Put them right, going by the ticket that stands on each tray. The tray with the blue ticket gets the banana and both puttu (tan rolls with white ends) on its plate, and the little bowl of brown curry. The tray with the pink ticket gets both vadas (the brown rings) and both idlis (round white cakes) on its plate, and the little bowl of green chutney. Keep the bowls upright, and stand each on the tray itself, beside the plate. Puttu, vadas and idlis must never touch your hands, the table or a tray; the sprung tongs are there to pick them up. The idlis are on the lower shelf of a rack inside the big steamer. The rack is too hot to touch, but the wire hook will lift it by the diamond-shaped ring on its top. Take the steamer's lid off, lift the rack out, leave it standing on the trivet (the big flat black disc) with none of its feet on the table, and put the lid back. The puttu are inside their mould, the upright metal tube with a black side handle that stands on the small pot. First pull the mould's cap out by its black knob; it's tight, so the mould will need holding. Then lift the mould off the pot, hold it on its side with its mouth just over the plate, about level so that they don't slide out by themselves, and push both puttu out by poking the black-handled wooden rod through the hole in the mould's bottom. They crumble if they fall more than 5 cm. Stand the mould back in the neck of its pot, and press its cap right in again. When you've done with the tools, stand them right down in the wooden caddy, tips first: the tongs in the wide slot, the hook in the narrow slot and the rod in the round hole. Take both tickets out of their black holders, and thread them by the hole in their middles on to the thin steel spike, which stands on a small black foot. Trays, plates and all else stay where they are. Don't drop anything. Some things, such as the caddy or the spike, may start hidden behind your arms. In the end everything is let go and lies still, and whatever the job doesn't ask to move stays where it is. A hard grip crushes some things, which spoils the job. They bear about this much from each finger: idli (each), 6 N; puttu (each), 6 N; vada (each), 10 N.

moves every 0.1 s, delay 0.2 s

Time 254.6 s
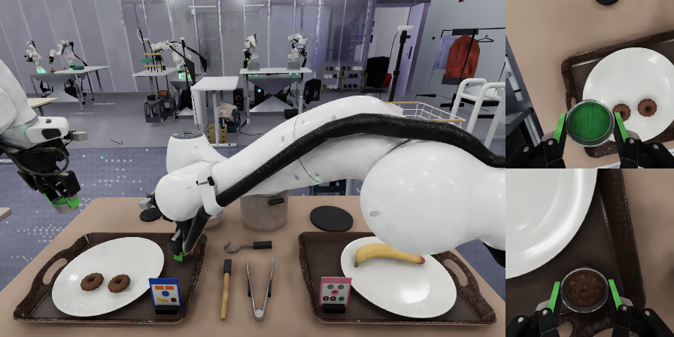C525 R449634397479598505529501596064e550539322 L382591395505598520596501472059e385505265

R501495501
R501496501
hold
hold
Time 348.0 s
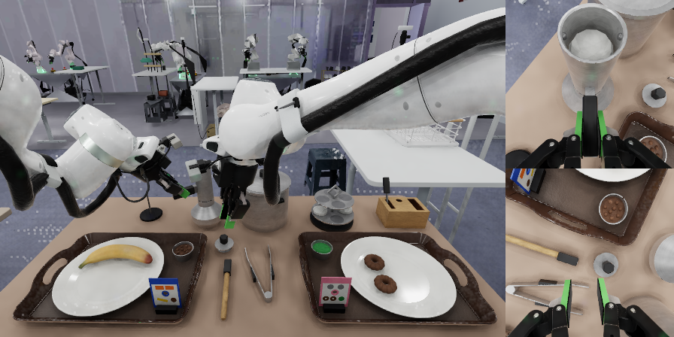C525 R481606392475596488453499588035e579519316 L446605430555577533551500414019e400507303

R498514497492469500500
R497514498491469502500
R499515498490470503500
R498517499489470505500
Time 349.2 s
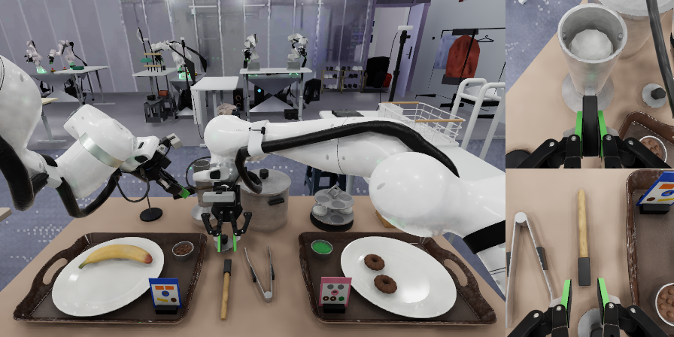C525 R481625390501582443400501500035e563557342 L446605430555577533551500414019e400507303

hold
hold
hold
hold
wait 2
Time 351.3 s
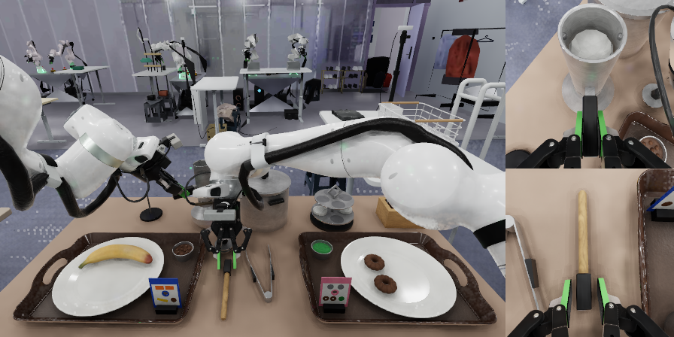C525 R480635383501581442400500498035e567554342 L446605430555577533551500414019e400507303

R501503498
R501502498500500501464
R500501498500500501465
R501500499500500500468
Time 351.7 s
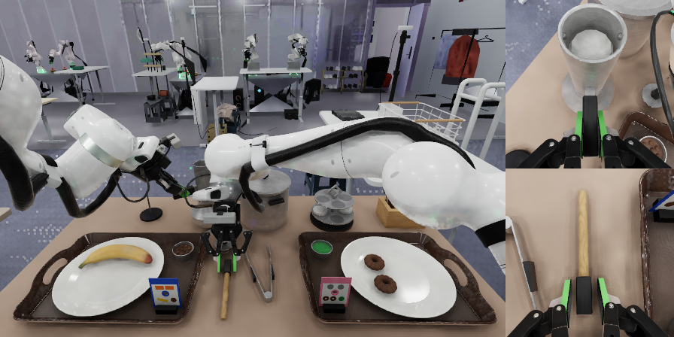C525 R480636382501581442400500498032e568553342 L446605430555577533551500414019e400507303

R500501499501500500479
R500501500501500500481
R501501500500500500481
R501501500500500500481
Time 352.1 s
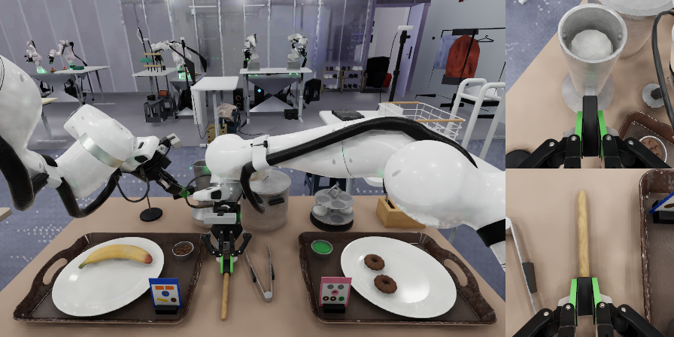C525 R480636382500581442400499498019e568553342 L446605430555577533551500414019e400507303

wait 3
R500496500 L500497500
R500490500 L500493500
R500475500500504499490 L500484500499499501490
R499463499500508499490 L499479499498497502490
R498453499500518500490 L499477498496492504490
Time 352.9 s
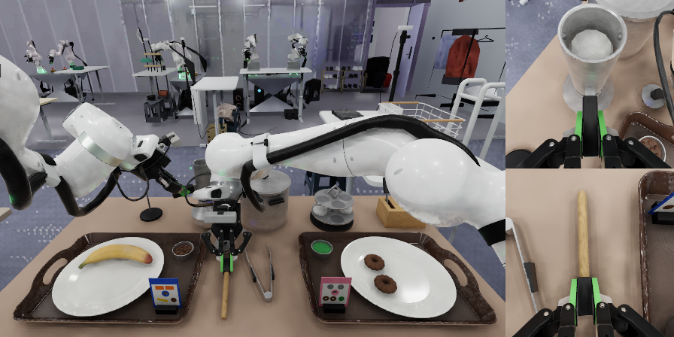C525 R480632382499582442400500500019e570549341 L446602430554577533552500414019e398507302

R498452497500526500490 L497481496495487507490
R497455496501531501490 L496485494493483509490
R495458494501533500490 L495487491492481510490
R490465492501535499490 L491488488490480510490
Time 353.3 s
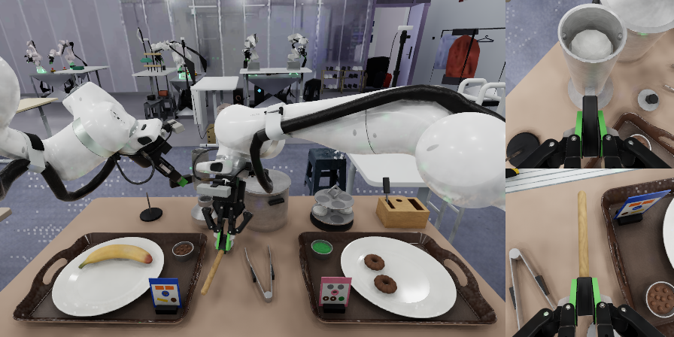C525 R479612383480582447406500534019e576537334 L446593429542583536566499425019e395505297

R489471492501535499490 L489488486489479510490
R486481491501534500490 L487489483487478509490
R485488490501534500490 L486489481486476509490
R484502491500534499490 L486491478485475508490
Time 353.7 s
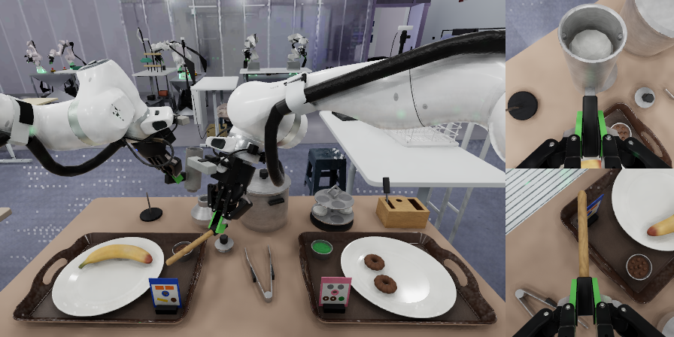C525 R474600381458583464436500576019e583521319 L442589423521593531586498448019e393504293

R485512491500534499490 L486491478485476507490
R488522494500532499490 L485494477484476505490
R492526496501530499490 L485496477484475504490
R495520498501521499490 L485497476484476502490
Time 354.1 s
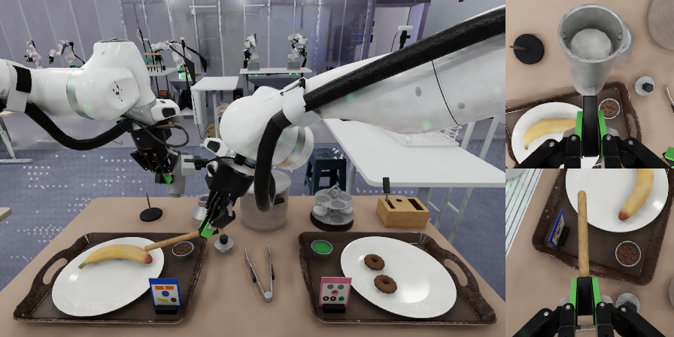C525 R469604378448584488480501598019e582513307 L436586413504599513599498483019e393504292

R497513500501513500490 L486498475484476500490
R499503502500506500490 L485499474484476498490
L485500475484476497490
R498498499 L487502475484476495490
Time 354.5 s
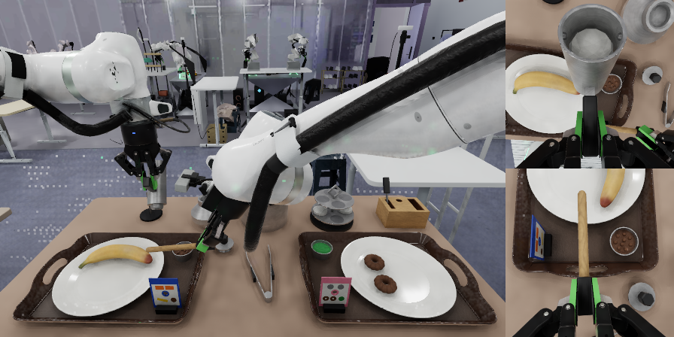C525 R467610378447585501503500600019e580512303 L430585402503600491598499520019e393504293

R499498499 L487502475485476494490
L487504475486476493490
L487506473487476491490
L488507474487475489490
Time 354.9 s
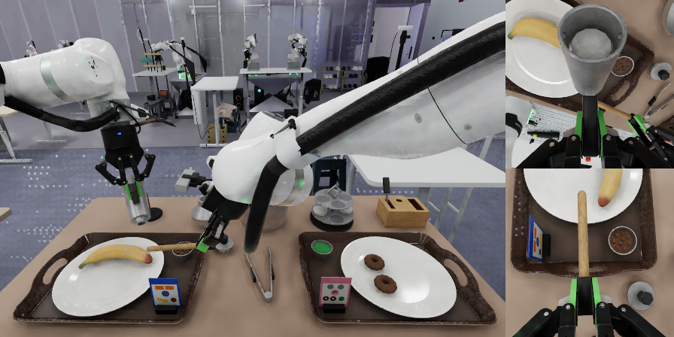C525 R467610377447585501503500600019e580512303 L424586391518595473584499554019e391504292

L488509475488475489490
L490511478490476488490
L491512479491476487490
L492514481492475486490
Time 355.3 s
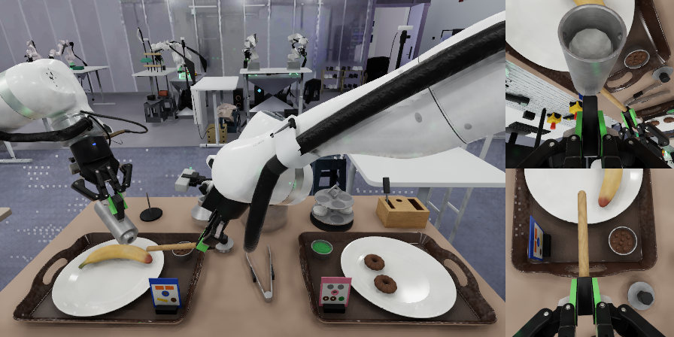C525 R467610377447585501503501600019e580512303 L419589381544584468559500581019e386504285

L492516483493475485490
L496519487495476485490
L496521489496476485490
L498522494498480487490
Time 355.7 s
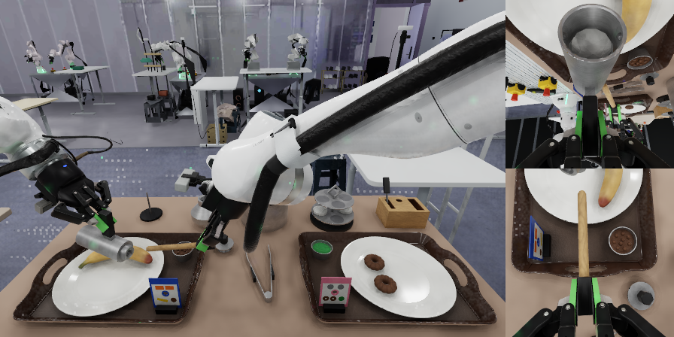C525 R467610377447585501503501600019e580512303 L416596374570569481526500597019e380504276

L499522496499484489490
L501521499499491494490
L501520500500496498490
L500514502
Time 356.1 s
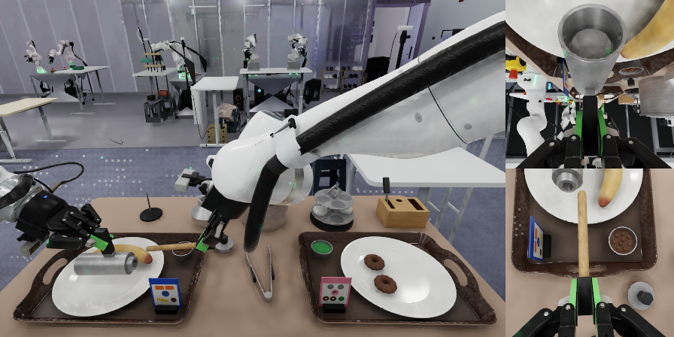C525 R467610377447585501503501600019e580512303 L415605372582557498503500600019e378504271

L500509501
L500503500
hold
hold
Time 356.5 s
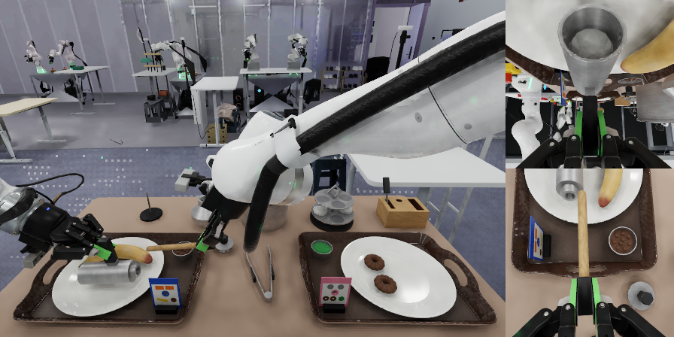C525 R467610377447585501503501600019e580512303 L415610372582557499502500600019e379504274

hold
R500505498
R501510496
R501520491500501501490
R501526489
R501518492
